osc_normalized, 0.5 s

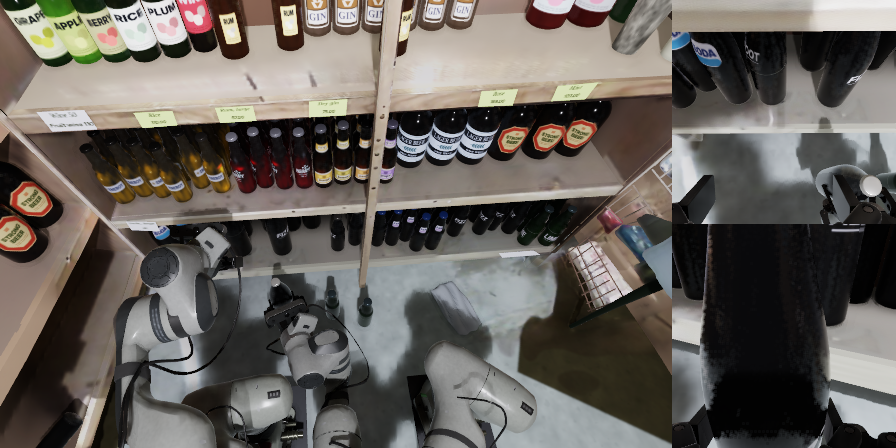R 349 220 36, 86 29 -42, 32 -95 0, 77. L 347 342 333, 46 1 -89, 0 -100 -1, 88. Camera -94 37 1191, 53 -2 -85, -8 -100 -2

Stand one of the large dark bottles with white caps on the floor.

[-0.024, 0.051, -0.260, 0.003, 0.003, 0.015, 0.17, 0.000, 0.000, 0.000, 0.000, 0.000, 0.000, -1.00]
